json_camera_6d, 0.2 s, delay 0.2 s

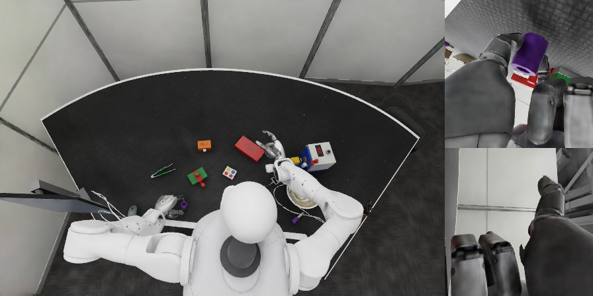R 196 -45 1224, -88 -43 21, -43 51 -75, 96, tips -67 -43 196, -66 -158 195, -28 -79 95, -8 -80 88, 11 -86 81. L -203 307 1235, 50 30 81, -9 -91 39, 30, tips -49 80 190, -49 121 192, -26 85 90, -5 87 85, 13 92 75. Camera 1293, 0 -40 -92
{"right": {"position": [0.196, -0.045, 1.224], "rotation": [-0.219, 0.745, 0.630, -0.426, 0.507, -0.749], "gripper": 0.096, "thumb": [-0.067, -0.043, 0.196], "index": [-0.066, -0.158, 0.195], "middle": [-0.028, -0.079, 0.095], "ring": [-0.008, -0.080, 0.088], "little": [0.011, -0.086, 0.081]}, "left": {"position": [-0.203, 0.307, 1.235], "rotation": [-0.862, 0.271, 0.428, -0.092, -0.914, 0.394], "gripper": 0.030, "thumb": [-0.049, 0.080, 0.190], "index": [-0.049, 0.121, 0.192], "middle": [-0.026, 0.085, 0.090], "ring": [-0.005, 0.087, 0.085], "little": [0.013, 0.092, 0.075]}}

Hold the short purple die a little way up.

{"right": {"position": [0.196, -0.045, 1.224], "rotation": [-0.219, 0.745, 0.630, -0.426, 0.507, -0.749], "gripper": 0.096, "thumb": [-0.067, -0.043, 0.196], "index": [-0.066, -0.158, 0.195], "middle": [-0.028, -0.079, 0.095], "ring": [-0.008, -0.080, 0.088], "little": [0.011, -0.086, 0.081]}, "left": {"position": [-0.204, 0.305, 1.231], "rotation": [-0.863, 0.270, 0.427, -0.090, -0.914, 0.395], "gripper": 0.018, "thumb": [-0.049, 0.080, 0.190], "index": [-0.049, 0.121, 0.192], "middle": [-0.026, 0.085, 0.090], "ring": [-0.005, 0.087, 0.085], "little": [0.013, 0.092, 0.075]}}
